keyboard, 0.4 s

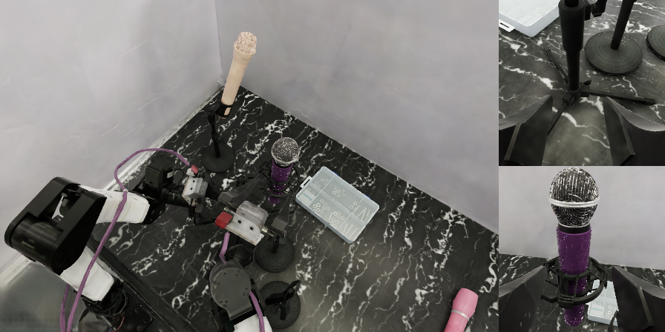R 46 529 244, 48 -26 84, 87 -1 -49, 69. L -62 766 292, 98 13 -17, -17 -3 -99, 52. Camera 853, 0 87 49, 100 0 0

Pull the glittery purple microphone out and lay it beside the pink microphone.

R> d13 r12 w41 k1 q1 L> d34 f4 s1 l1
